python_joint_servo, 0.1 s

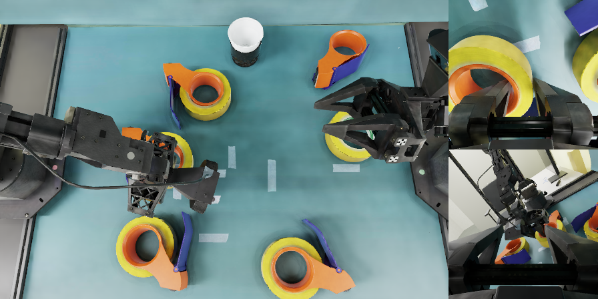R joints -18 -31 71 -25 -44 51, 37 -140 252, 0 100 2, 85 1 -53, 54. L joints -6 9 31 1 56 10, -21 159 43, 3 11 -99, -97 25 0, 26. Camera -135 -4 679, 28 4 -96, 1 -100 -4
right.servo_j([-0.315, -0.538, 1.241, -0.438, -0.774, 0.893])
right.gripper.move(0.054)
left.servo_j([-0.100, 0.154, 0.541, 0.020, 0.980, 0.167])
left.gripper.move(0.026)

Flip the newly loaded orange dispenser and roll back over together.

right.servo_j([-0.313, -0.529, 1.238, -0.426, -0.768, 0.885])
right.gripper.move(0.055)
left.servo_j([-0.090, 0.146, 0.561, 0.020, 0.968, 0.161])
left.gripper.move(0.000)
